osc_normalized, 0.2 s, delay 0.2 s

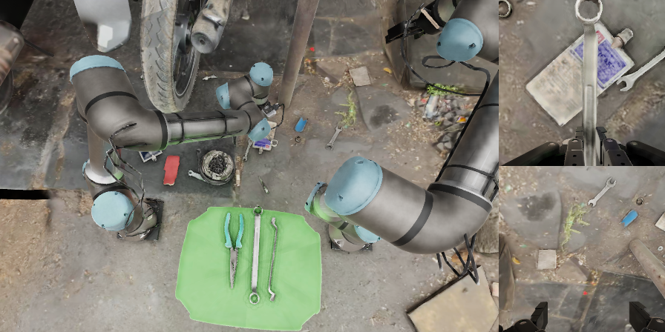R 510 -452 458, 43 13 -90, -27 96 1, 88. L 457 -28 59, 7 6 -100, -62 78 0, 17. Camera -150 -22 1049, 36 1 -93, 4 -100 1

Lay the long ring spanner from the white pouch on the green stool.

[0.000, 0.000, 0.000, 0.000, 0.000, 0.000, -1.00, 0.000, 0.000, 0.000, 0.000, 0.000, 0.000, 1.00]
